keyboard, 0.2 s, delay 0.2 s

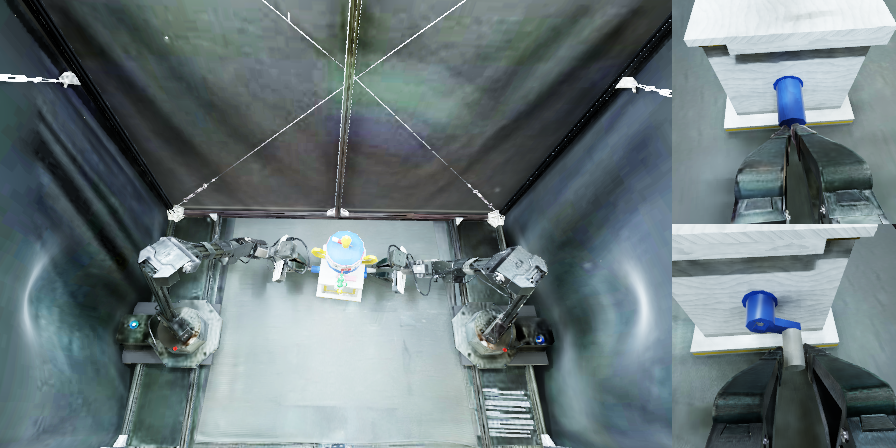R 165 1184 433, -86 49 14, 15 -2 99, 14. L -54 1167 437, 86 50 -11, -13 0 -99, 0. Camera 1236, 3 89 46, 100 -3 0

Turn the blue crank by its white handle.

R> d1 f3 s2 x14
